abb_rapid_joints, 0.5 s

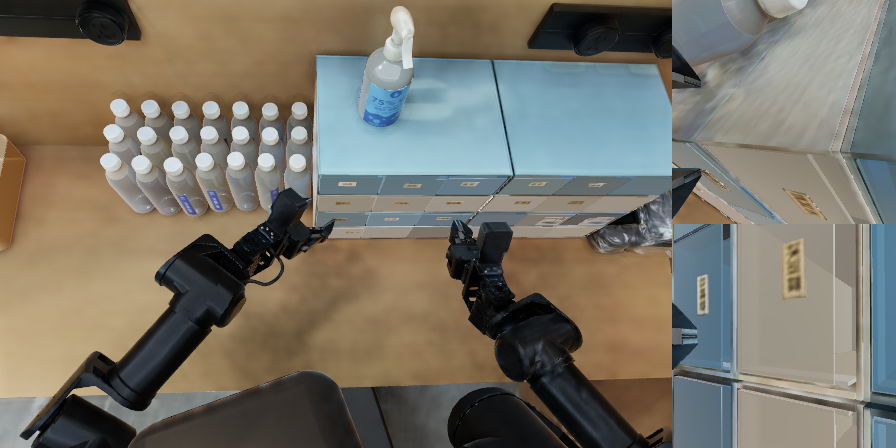R joints 51 -40 -19 -125 -53 13 -27, 337 -453 115, 83 -25 -50, -29 -96 1, 0. L joints -29 9 -55 -91 24 40 -9, 450 -181 115, 39 -77 -50, -89 -45 0, 60. Camera 136 -53 944, 32 -18 -93, -31 -95 7
T_ROB_R: MoveAbsJ [51.0,-40.2,-19.0,-125.4,-53.2,13.1,-26.8], vmax, fine, tool0;
T_ROB_R: g_MoveTo 0.0;
T_ROB_L: MoveAbsJ [-29.4,9.3,-55.2,-91.4,23.8,40.2,-9.5], vmax, fine, tool0;
T_ROB_L: g_MoveTo 60.2;

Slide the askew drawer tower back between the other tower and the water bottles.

T_ROB_R: MoveAbsJ [51.7,-40.0,-19.0,-125.5,-52.9,12.7,-26.4], vmax, fine, tool0;
T_ROB_L: MoveAbsJ [-29.7,9.2,-55.3,-91.2,23.9,40.4,-9.7], vmax, fine, tool0;
T_ROB_L: g_MoveTo 58.8;
